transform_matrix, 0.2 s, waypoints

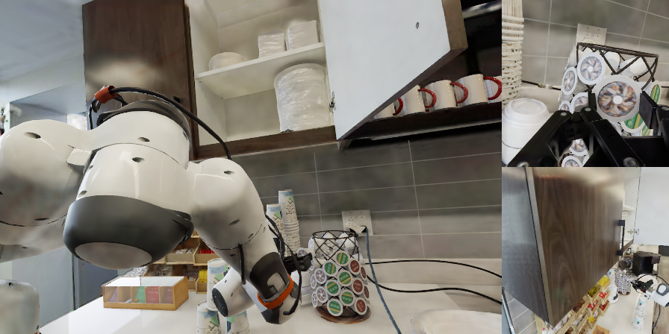R 705 -126 226, 100 -3 4, -4 -99 14, 47. Camera 7 -603 471, 71 69 8, 70 -71 -9
matrix: -0.040 -0.037 0.999 0.705 0.143 -0.989 -0.030 -0.126 0.989 0.142 0.045 0.226; gripper: 0.047

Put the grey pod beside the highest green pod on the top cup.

matrix: -0.189 0.162 0.969 0.682 0.178 -0.964 0.196 -0.115 0.966 0.210 0.153 0.262; gripper: 0.037
